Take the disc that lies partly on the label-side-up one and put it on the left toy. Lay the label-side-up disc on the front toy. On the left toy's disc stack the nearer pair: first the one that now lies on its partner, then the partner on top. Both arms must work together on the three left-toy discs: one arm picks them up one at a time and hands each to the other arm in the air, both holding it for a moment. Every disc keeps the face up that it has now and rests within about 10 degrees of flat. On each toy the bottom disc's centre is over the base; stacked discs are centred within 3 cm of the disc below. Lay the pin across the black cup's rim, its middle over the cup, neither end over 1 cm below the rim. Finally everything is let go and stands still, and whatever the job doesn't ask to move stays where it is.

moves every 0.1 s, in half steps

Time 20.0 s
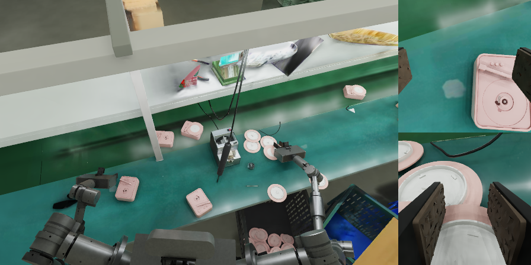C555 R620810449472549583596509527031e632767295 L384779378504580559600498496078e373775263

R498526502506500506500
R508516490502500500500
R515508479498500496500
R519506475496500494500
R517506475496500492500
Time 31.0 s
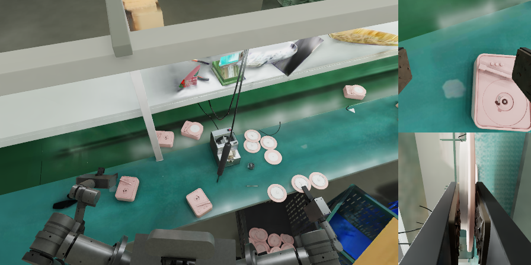C555 R642805377469500595500600500007e585778273 L384779378504580559600498496078e373775263

R495476514e500500492
R495478512
R498488506
hold
hold
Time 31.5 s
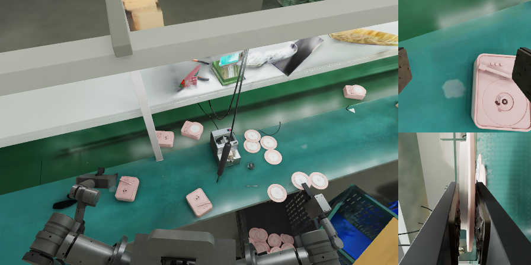C555 R641802379469500595500600500007e584778272 L384779378504580559600498496078e373775263

hold
R492496500500498500500e500500496
R470486499498490498500e497500484
R440474495498482494500e493498470
R407462490496476492500e486496455
R377452486496470492500e481492441
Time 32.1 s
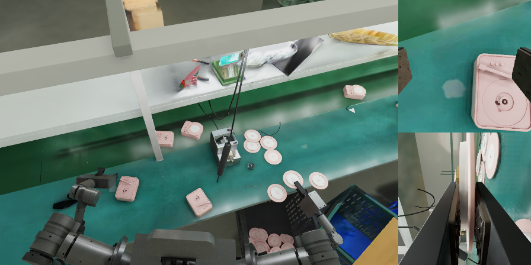C555 R625795378455504589504600498007e582777265 L384779378504580559600498496078e373775263

R349442479496464494500e477488433
R328436468496462496500e475484429
R312428454498460498500e473480425
R303422441500458502500e473476425
R309418433500460504500e473472431
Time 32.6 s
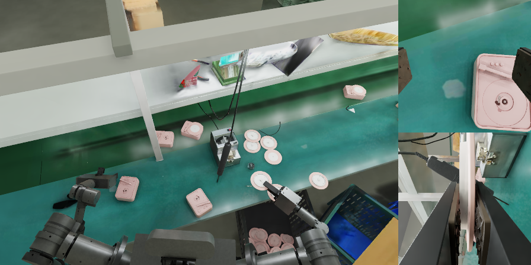C555 R582778369428506570507600498007e576773248 L384779378504580559600498496078e373775263

R324416426500464506500e473472435
R349418427500468508500e477472445
R375426432500474508500e482476455
R410440448502480506500e484480467
R451466468500488504500e491490482
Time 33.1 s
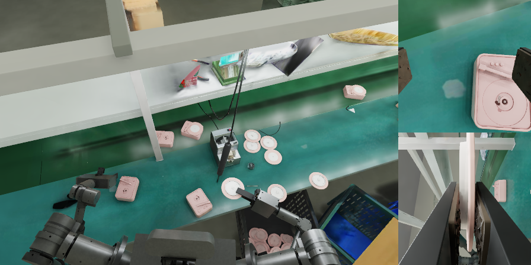C555 R543757351412500547500600500007e570767235 L384779378504580559600498496078e373775263

R483488489e496494492
R496498498
hold
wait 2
L510496506502504502500e498500504
L535486524508512506500e495502518
